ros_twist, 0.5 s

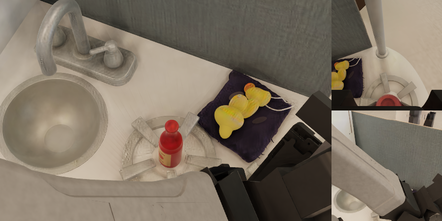R 235 -193 76, 68 -26 -69, -37 -93 -2, 37. Camera 20 -119 655, 40 17 -90, 40 -92 0

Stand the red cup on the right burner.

twist: {linear: {x: 0.000, y: 0.000, z: 0.001}, angular: {x: 0.00, y: 0.00, z: 0.00}}
gripper: {position: 0.027}
